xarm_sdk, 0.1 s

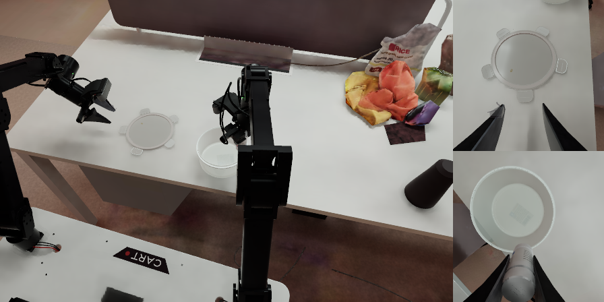R 398 -173 141, 8 17 -98, 85 -53 -2, 30. L 415 275 83, 16 -62 -77, -97 -26 1, 51. Camera -138 -290 832, 56 17 -81, 29 -96 0
right.set_servo_cartesian([397.8, -172.8, 140.9, -178.8, -11.0, 57.7])
right.set_gripper_position(287)
left.set_servo_cartesian([414.6, 274.6, 83.0, 179.2, -39.8, -74.6])
left.set_gripper_position(495)

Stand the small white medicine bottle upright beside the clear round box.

right.set_servo_cartesian([400.7, -222.5, 126.6, -179.2, -11.0, 58.3])
right.set_gripper_position(0)
left.set_servo_cartesian([414.6, 274.5, 82.8, 179.2, -39.8, -74.7])
left.set_gripper_position(505)
